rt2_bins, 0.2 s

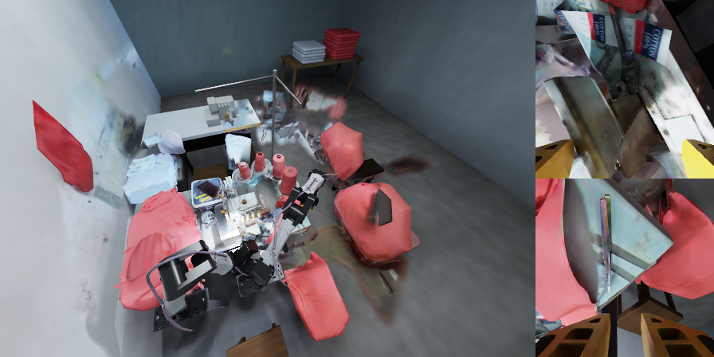R 248 -523 122, -22 18 -96, -74 -67 4, 19. L 181 -165 73, 54 -40 -74, -59 44 -68, 66. Camera -83 -173 976, 57 -20 -80, -32 -95 0

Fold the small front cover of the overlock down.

0 128 128 128 128 128 128 202 127 130 127 128 130 128 77
